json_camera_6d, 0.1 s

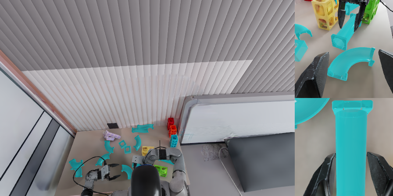R -46 488 927, -36 59 73, 13 -74 66, 38. L -194 487 854, 92 -3 40, 30 71 -64, 59. Camera 1051, -3 -66 -75
{"right": {"position": [-0.046, 0.488, 0.927], "rotation": [-0.925, -0.333, -0.182, 0.134, -0.737, 0.663], "gripper": 0.038}, "left": {"position": [-0.194, 0.487, 0.854], "rotation": [0.260, -0.708, -0.657, 0.304, 0.706, -0.640], "gripper": 0.059}}

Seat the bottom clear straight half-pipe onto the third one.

{"right": {"position": [-0.043, 0.488, 0.927], "rotation": [-0.930, -0.320, -0.182, 0.125, -0.740, 0.661], "gripper": 0.000}, "left": {"position": [-0.194, 0.487, 0.854], "rotation": [0.260, -0.707, -0.658, 0.304, 0.706, -0.639], "gripper": 0.060}}
